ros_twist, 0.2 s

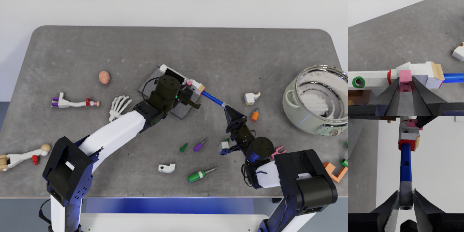R 399 -190 144, 91 42 1, -2 2 100, 16. L 471 -54 172, 71 -49 -50, -57 -82 0, 13. Camera -1 4 928, 43 -2 -90, 0 -100 2

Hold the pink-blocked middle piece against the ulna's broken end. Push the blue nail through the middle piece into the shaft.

right_twist: {linear: {x: 0.014, y: 0.018, z: -0.001}, angular: {x: 0.00, y: 0.00, z: 0.00}}
right_gripper: {position: 0.000}
left_twist: {linear: {x: 0.000, y: 0.000, z: 0.000}, angular: {x: 0.00, y: 0.00, z: 0.00}}
left_gripper: {position: 0.000}
